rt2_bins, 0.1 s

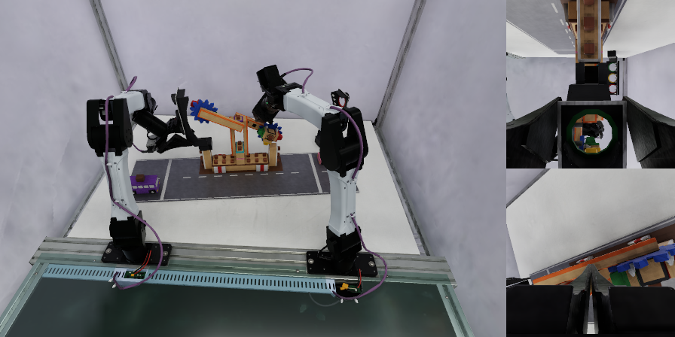R 446 -42 213, 73 21 -65, -25 -80 -54, 0. L 397 210 147, 9 -68 -72, 99 13 0, 72. Camera -459 -83 819, 72 5 -69, 6 -100 -1

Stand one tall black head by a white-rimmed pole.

0 128 128 128 128 128 128 255 128 128 128 128 128 128 166
